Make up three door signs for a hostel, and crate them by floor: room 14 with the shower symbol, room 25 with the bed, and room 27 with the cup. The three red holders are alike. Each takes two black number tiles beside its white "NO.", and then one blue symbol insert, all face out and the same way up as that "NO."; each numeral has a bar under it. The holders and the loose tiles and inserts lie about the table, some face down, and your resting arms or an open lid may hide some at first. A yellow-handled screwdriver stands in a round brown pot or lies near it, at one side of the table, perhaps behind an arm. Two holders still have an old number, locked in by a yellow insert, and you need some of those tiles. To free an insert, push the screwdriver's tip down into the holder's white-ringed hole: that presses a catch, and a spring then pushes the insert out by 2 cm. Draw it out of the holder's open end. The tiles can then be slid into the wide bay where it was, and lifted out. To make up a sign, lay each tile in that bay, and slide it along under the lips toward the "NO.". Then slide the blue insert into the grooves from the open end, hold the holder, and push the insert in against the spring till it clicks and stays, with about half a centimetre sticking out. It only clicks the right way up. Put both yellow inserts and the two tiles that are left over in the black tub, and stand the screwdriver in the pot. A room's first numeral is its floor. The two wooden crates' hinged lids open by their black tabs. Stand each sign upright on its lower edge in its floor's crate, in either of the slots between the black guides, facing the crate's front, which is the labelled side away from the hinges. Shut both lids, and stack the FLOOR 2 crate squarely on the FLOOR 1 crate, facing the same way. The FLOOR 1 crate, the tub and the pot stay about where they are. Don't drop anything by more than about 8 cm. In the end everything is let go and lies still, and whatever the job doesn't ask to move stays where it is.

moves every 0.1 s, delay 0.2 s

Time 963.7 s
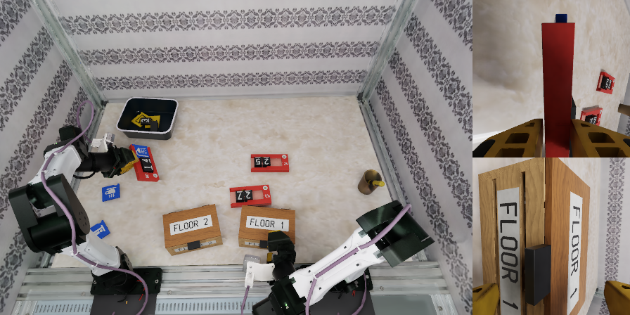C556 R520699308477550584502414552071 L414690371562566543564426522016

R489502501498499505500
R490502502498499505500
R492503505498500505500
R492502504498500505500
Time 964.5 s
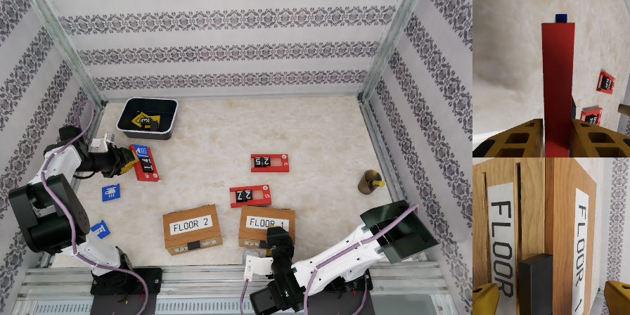C556 R520701311478550584502415552071 L414690371562566543564426522016

R491498498499499505500
R492499498499499505500
R494499499499499504500
R497499499
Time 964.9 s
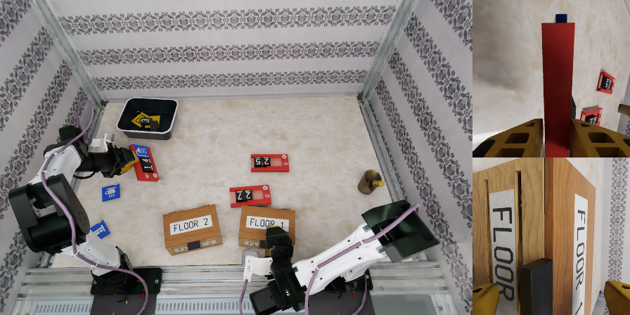C556 R518701311476550583504415552071 L414690371562566543564426522016

hold
hold
hold
hold
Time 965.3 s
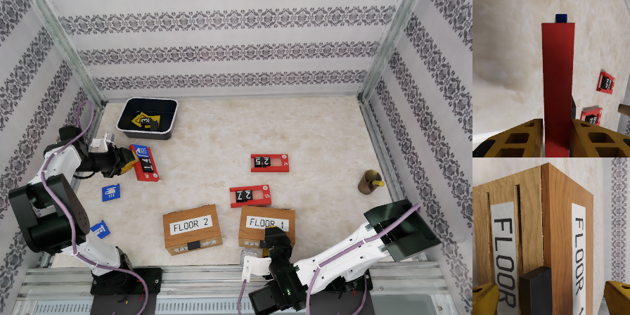C556 R517700311474550583506415553071 L414690371562566543564426522016

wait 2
R500493500
R500486501
R500478502
R500472502
R500469503499500498500
R501469504499500497500
R503470506499500496500
